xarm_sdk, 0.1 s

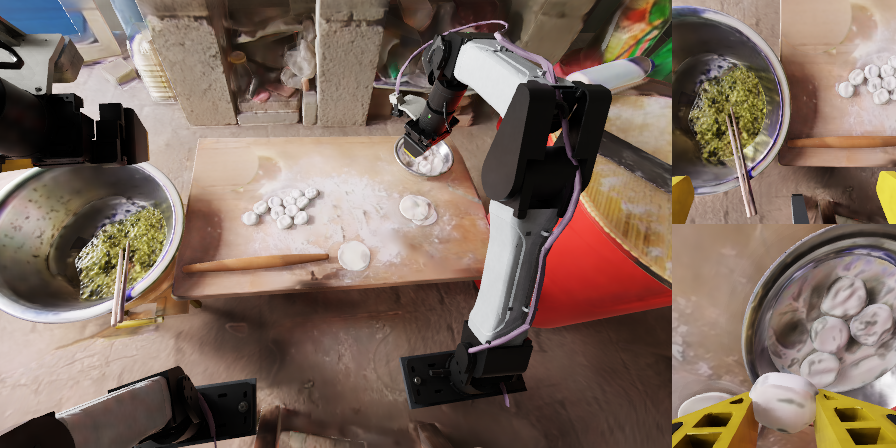R 460 -254 90, 8 -1 -100, 54 -84 5, 26. L 273 272 314, 44 -1 -90, 1 -100 1, 94. Camera -10 39 601, 49 -13 -86, -13 -99 7
right.set_servo_cartesian([460.3, -254.5, 90.4, 177.0, -3.9, 32.9])
right.set_gripper_position(236)
left.set_servo_cartesian([272.9, 271.8, 313.7, 179.1, -26.2, 0.7])
left.set_gripper_position(848)

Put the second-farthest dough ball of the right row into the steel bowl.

right.set_servo_cartesian([473.0, -287.0, 86.1, 178.2, -4.8, 24.3])
right.set_gripper_position(228)
left.set_servo_cartesian([272.9, 271.9, 313.8, 179.1, -26.2, 0.7])
left.set_gripper_position(850)
